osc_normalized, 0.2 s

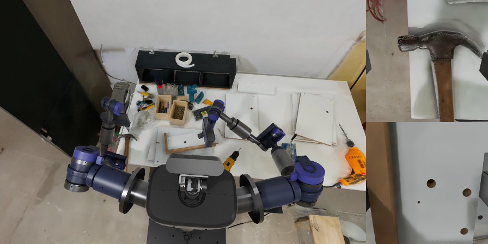R 373 -84 83, -1 5 -100, 98 20 0, 77. L 411 465 110, 1 0 -100, -4 -100 0, 90. Camera -189 19 1314, 49 3 -87, 7 -100 0

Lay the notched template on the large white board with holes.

[-0.122, 0.131, -0.015, 0.032, 0.014, -0.043, 0.19, 0.000, 0.000, 0.000, 0.000, 0.000, 0.000, -0.99]
